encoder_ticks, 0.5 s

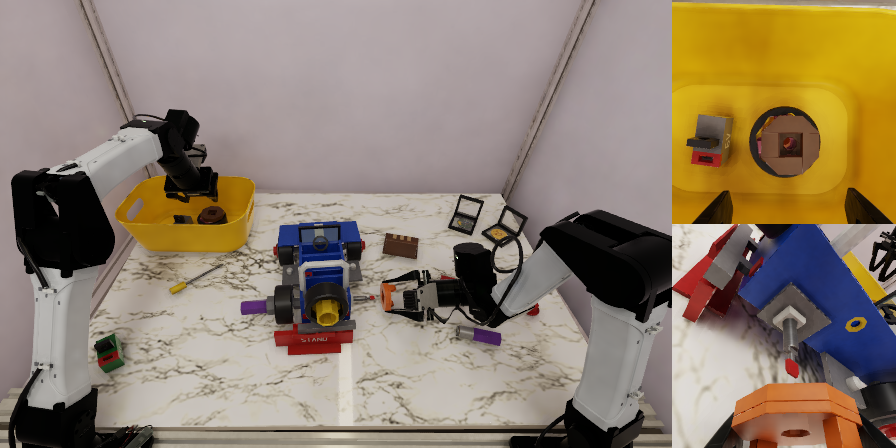R joints 24 110 34 49 -56 -65, 290 -123 56, 13 96 -26, 76 8 65, 58. L joints -8 128 123 -60 -3 -9, 534 342 143, 44 1 -90, 4 -100 1, 69. Camera -161 -1 647, 76 0 -65, 0 -100 1
2323,3305,2434,2604,1413,1305,58,1955,3508,3451,1371,2018,1949,69

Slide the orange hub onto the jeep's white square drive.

2345,3307,2445,2601,1421,1321,17,1955,3508,3451,1371,2018,1949,70
